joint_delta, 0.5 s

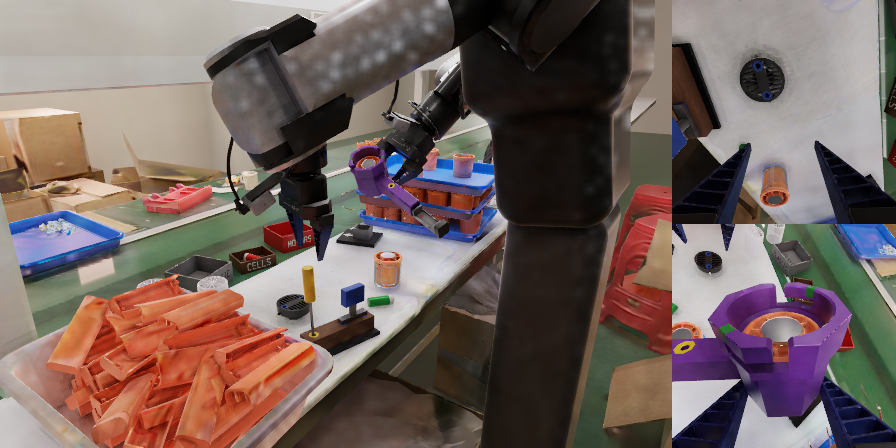R joints -57 -82 79 -132 -32 26 -71, 349 -106 172, 42 60 -68, 91 -32 28, 68. L joints -44 56 -46 -115 65 87 -41, 316 170 112, 3 -5 -100, 94 -34 5, 69. Camera -192 761 439, 57 -75 -34, -80 -60 -1

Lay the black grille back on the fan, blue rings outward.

R500500500500500500500458 L510502441523425513509511
